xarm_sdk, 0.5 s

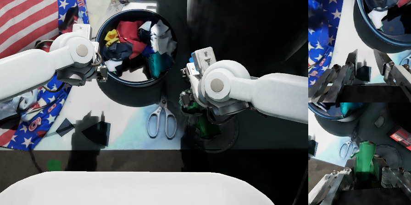R 393 -105 173, 17 15 -97, 31 -94 -9, 32. L 468 159 126, 16 -2 -99, -4 -100 2, 33. Camera 87 -10 1174, 29 0 -96, 1 -100 0
right.set_servo_cartesian([392.8, -105.5, 172.6, -174.6, -12.2, 17.3])
right.set_gripper_position(268)
left.set_servo_cartesian([468.3, 158.8, 125.5, 179.0, -9.3, -2.2])
left.set_gripper_position(273)

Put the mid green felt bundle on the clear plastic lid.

right.set_servo_cartesian([381.2, -179.1, 164.0, -174.7, -12.2, 17.8])
right.set_gripper_position(0)
left.set_servo_cartesian([402.3, 141.0, 98.0, 179.8, -8.0, -2.3])
left.set_gripper_position(275)
